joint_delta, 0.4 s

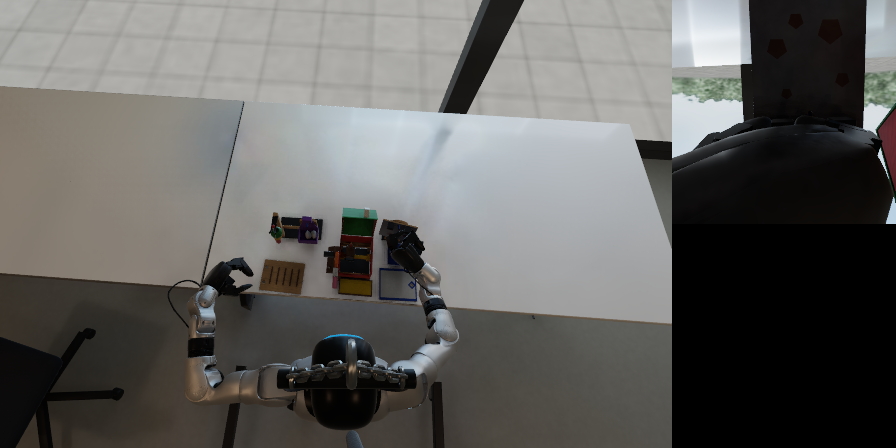R joints -41 -48 54 40 -92 30 -51, 428 -195 172, 95 -17 -27, 19 98 2, 19, tips -29 69 133, -27 92 125, -56 38 53. L joints 7 71 16 -2 -26 13 -33, 259 265 184, 3 -87 -49, 100 4 -1, 21, tips 29 68 127, 29 96 124, 58 42 50. Camera 26 15 1137, 40 1 -92, 3 -100 0

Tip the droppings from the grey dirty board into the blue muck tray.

R498503501505501500498511t500499500i500500500m500500500 L500500500500500500500506t500501500i500499500
